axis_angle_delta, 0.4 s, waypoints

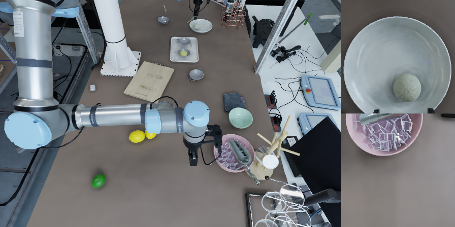R 489 -784 221, 4 2 -100, 7 -100 -2, 88. L 544 504 104, 0 0 -100, -24 -97 0, 62. Camera 413 -1129 1003, -3 57 -82, 100 6 1

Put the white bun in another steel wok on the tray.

left position: 1.3 -1.4 -4.0; gripper: 5.2
